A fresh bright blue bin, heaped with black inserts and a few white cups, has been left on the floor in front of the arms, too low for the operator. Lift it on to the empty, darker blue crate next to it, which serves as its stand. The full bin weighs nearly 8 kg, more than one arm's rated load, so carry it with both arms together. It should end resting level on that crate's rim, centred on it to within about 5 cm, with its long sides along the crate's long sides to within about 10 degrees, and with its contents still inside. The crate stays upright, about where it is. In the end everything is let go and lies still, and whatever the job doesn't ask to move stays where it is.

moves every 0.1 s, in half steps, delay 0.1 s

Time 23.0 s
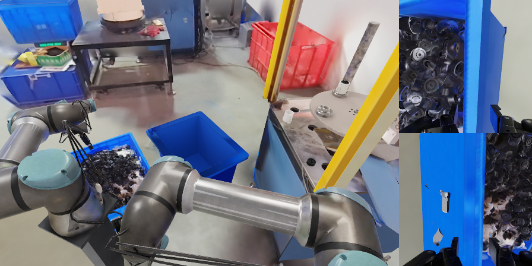C541 R419753402474567570467426558046 L331753502545583468455552573048

R500506507 L504506499
R500506507 L504506499
R500506507 L505506497
R500506507 L505508497
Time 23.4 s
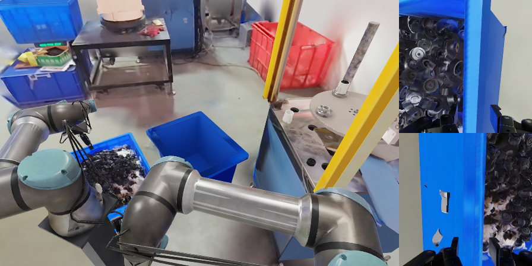C541 R418754403474567570467426558046 L332753502545584468455552573048

R502506506500502500493 L505506497500500500493
R502506506500502500493 L504504499500500500493
R501506504500502500489 L504502499500500500489
R502504503500500500489 L503502500500500500489
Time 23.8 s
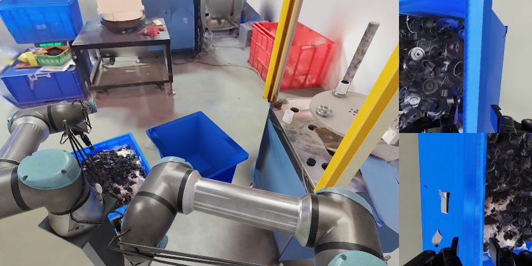C541 R418754404474567570467426558044 L332754501545583468455552573045

R502502503500500500493 L503502500500500500495
R502502503
hold
hold
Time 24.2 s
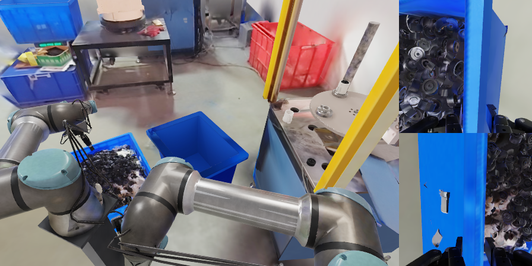C541 R418754404474566570467426558035 L332754501545583468455552573037

hold
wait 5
R500500500500500500464 L499500498500500500464
R500500500500500500464 L499500498500500500464
R500500500500500500464 L499500498500500500464
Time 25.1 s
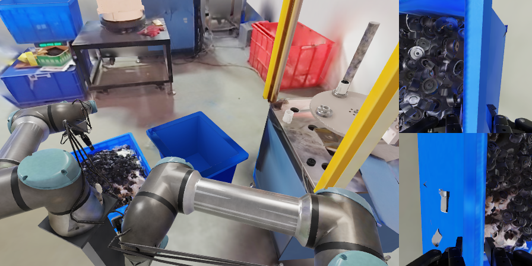C541 R418755404474567570467426558035 L332754501545584468455552573036

hold
R502498496500500500470 L498498501500500500472
R502498496500500500470 L498498501500500500472
R502498496500500500470 L500498500500500500472
hold
